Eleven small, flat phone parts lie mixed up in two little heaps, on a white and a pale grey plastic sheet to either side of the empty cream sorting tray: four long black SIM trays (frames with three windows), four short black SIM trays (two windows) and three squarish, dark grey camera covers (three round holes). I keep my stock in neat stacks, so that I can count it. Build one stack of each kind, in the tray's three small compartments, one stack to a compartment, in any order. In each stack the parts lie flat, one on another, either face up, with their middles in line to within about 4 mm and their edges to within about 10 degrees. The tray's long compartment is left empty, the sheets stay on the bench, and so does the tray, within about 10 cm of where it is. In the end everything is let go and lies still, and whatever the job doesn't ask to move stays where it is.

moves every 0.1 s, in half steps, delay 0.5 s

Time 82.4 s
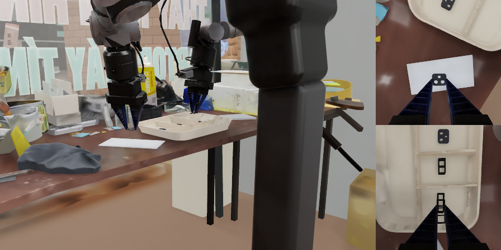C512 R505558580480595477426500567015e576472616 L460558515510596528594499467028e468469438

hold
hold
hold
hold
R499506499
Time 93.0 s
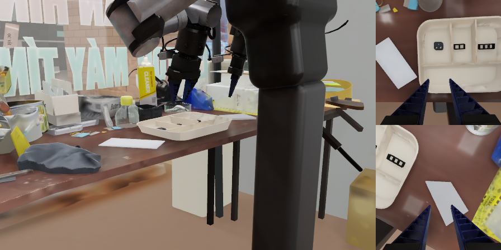C512 R541547609471595506520500598042e617456621 L493543539476594523570500572043e468487476

hold
hold
hold
hold
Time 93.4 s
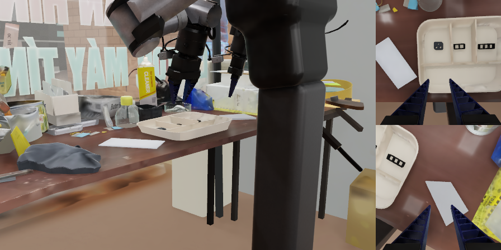C512 R541547609471595506520500598042e617456621 L493543539476594523570500572043e468487476

hold
hold
hold
hold
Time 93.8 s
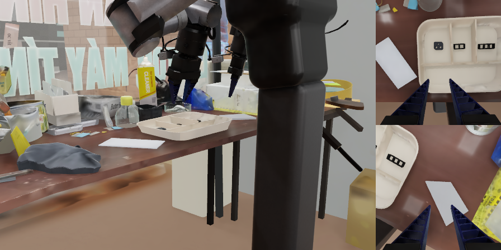C512 R541547609471595506520500598042e617456621 L493543539476594523570500572043e468487476

done
